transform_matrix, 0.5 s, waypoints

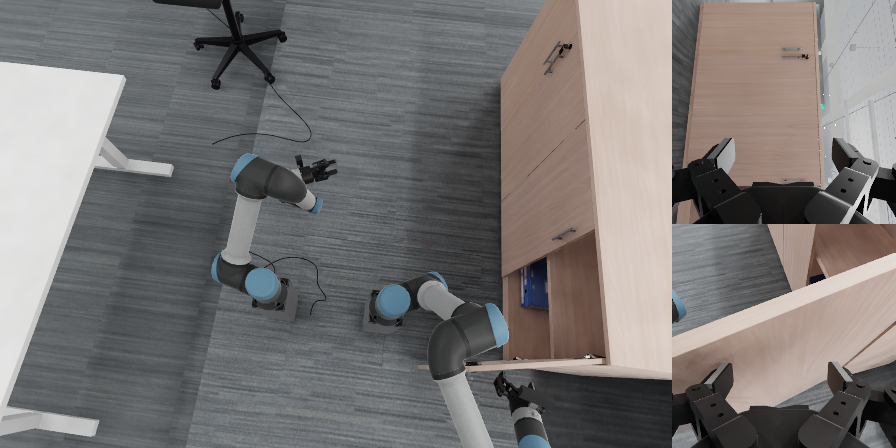R -223 -636 827, 62 -16 -76, -25 -97 0, 85. L 543 39 638, 43 -90 0, 0 0 100, 85. Camera -249 -66 2183, 33 4 -94, 13 -99 0
right matrix: 0.741 -0.247 0.625 -0.223 -0.191 -0.969 -0.157 -0.636 0.644 -0.003 -0.765 0.827; gripper: 0.085
left matrix: 0.904 0.000 0.427 0.543 0.427 0.004 -0.904 0.039 -0.002 1.000 0.003 0.638; gripper: 0.085

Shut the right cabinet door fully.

right matrix: 0.645 -0.493 0.584 -0.090 -0.367 -0.870 -0.329 -0.625 0.670 -0.003 -0.742 0.814
left matrix: 0.905 0.000 0.426 0.543 0.426 0.004 -0.905 0.039 -0.002 1.000 0.003 0.638
